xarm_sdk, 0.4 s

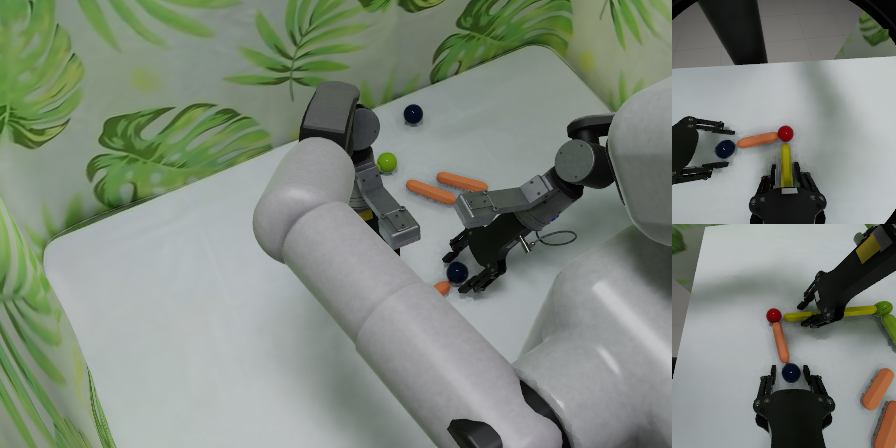R 310 -41 28, 13 60 -79, 98 -22 0, 50. L 370 70 27, -45 6 -89, 13 99 0, 35. Camera -86 427 1063, 46 -29 -84, -53 -85 0
right.set_servo_cartesian([309.6, -41.2, 28.2, -179.8, -38.1, 77.4])
right.set_gripper_position(600)
left.set_servo_cartesian([369.7, 70.4, 26.8, 179.9, -27.1, 172.5])
left.set_gripper_position(421)

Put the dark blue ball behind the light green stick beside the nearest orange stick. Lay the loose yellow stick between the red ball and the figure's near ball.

right.set_servo_cartesian([307.2, -58.6, 88.5, -180.0, -38.0, 77.4])
right.set_gripper_position(775)
left.set_servo_cartesian([385.1, 69.7, 88.7, 179.9, -26.8, 172.3])
left.set_gripper_position(770)
